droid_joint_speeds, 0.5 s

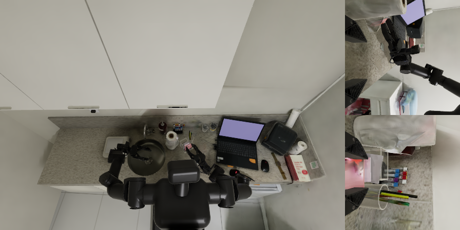R joints -16 -44 70 -81 -36 -36 -18, 443 -108 70, 86 49 -15, 50 -87 0, 50. L joints -19 46 -29 -61 44 -29 -101, 334 230 160, -20 -96 -17, -98 21 0, 64. Camera -112 36 1460, 54 0 -84, -1 -100 -1

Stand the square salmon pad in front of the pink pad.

[0.00, 0.06, 0.00, 0.11, 0.00, -0.04, 0.03, 0.66, 0.00, 0.00, 0.00, 0.00, 0.00, 0.00, 0.00, 0.37]
